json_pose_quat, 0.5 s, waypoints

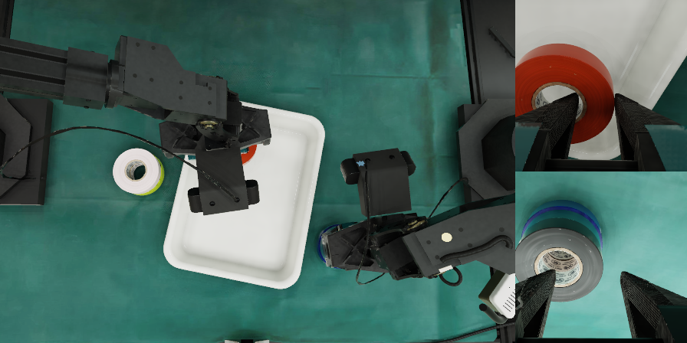R -148 -181 84, 2 -1 -100, 15 -99 1, 45. L 2 47 72, -1 2 -100, -16 99 2, 24. Camera -137 3 676, 16 -3 -99, 1 -100 3
{"right": {"position": [-0.148, -0.181, 0.084], "rotation": [0.004, 0.997, 0.075, 0.008], "gripper": 0.045}, "left": {"position": [0.002, 0.047, 0.072], "rotation": [0.002, 0.078, -0.997, -0.011], "gripper": 0.024}}

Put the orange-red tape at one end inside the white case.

{"right": {"rotation": [0.005, 0.997, 0.074, 0.008], "gripper": 0.046}, "left": {"position": [0.010, 0.015, 0.053], "rotation": [0.003, 0.077, -0.997, 0.003], "gripper": 0.010}}
